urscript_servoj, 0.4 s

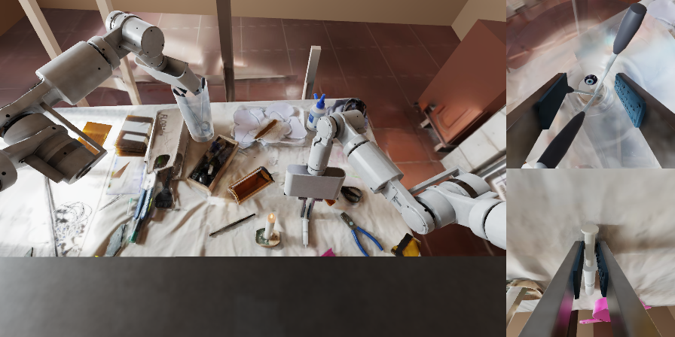R joints -51 95 65 -51 21 105 30, 356 -166 15, -33 3 -94, -10 -99 0, 13. L joints -151 -96 135 -41 -33 67 -6, 708 213 213, 41 -22 -89, -46 -89 1, 51. Torso joints 288. Base. Head 0 58. Camera 61 2 763, 53 0 -85, 0 -100 -1
servoj([-0.8971, 1.6625, 1.1272, -0.8860, 0.3665, 1.8361, 0.5206]) # right
rq_move(220) # right
servoj([-2.6380, -1.6823, 2.3541, -0.7190, -0.5757, 1.1687, -0.1094]) # left
rq_move(117) # left
set_torso([0.288])
set_base([0.000, 0.000, 0.0000])
set_head([0.0001, 1.0099])

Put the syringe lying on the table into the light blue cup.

servoj([-0.8980, 1.6622, 1.1262, -0.9075, 0.3672, 1.8565, 0.5249]) # right
rq_move(242) # right
servoj([-2.6500, -1.6811, 2.3541, -0.7281, -0.5780, 1.1875, -0.1092]) # left
rq_move(119) # left
set_base([0.000, 0.000, -0.0001])
